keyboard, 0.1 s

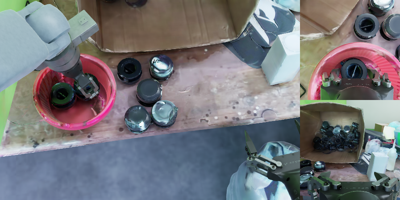R 241 816 329, -21 28 94, 98 0 22, 103. L -152 946 479, 13 99 11, 63 0 -77, 68. Camera 967, 0 90 43, 100 0 0

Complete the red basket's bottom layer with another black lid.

L> a1 r8 s1 z7
